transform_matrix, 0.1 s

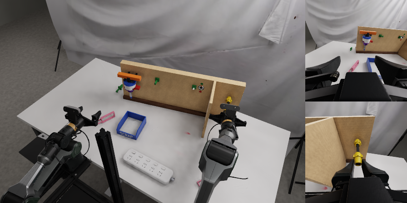R 526 -230 175, 88 24 -42, 26 -96 -1, 22. L 178 333 192, 97 17 -18, 19 -98 9, 100. Camera -314 -331 1018, 60 38 -70, 53 -85 0
right matrix: 0.405 0.263 0.876 0.526 0.101 -0.965 0.243 -0.230 0.909 -0.010 -0.417 0.175; gripper: 0.022
left matrix: 0.163 0.189 0.968 0.178 0.121 -0.978 0.171 0.333 0.979 0.089 -0.183 0.192; gripper: 0.100

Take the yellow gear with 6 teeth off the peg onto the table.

right matrix: 0.410 0.255 0.876 0.506 0.103 -0.967 0.233 -0.236 0.906 -0.005 -0.423 0.174; gripper: 0.000
